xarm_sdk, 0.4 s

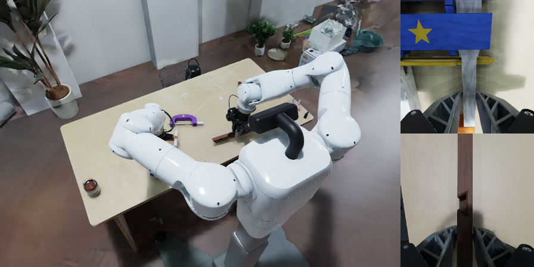R 405 -158 48, 0 21 -98, 100 -10 -2, 16. L 511 199 20, 14 -6 -99, 43 90 0, 14. Camera -277 364 1099, 56 -27 -78, -43 -90 0
right.set_servo_cartesian([404.6, -157.9, 47.5, -178.7, -12.2, 84.2])
right.set_gripper_position(171)
left.set_servo_cartesian([510.9, 198.9, 20.3, 179.7, 9.0, 154.4])
left.set_gripper_position(148)

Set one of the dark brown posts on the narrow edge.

right.set_servo_cartesian([416.4, -159.0, 57.3, -178.4, -8.7, 60.0])
right.set_gripper_position(0)
left.set_servo_cartesian([511.0, 199.0, 20.3, 179.8, 9.0, 154.4])
left.set_gripper_position(0)
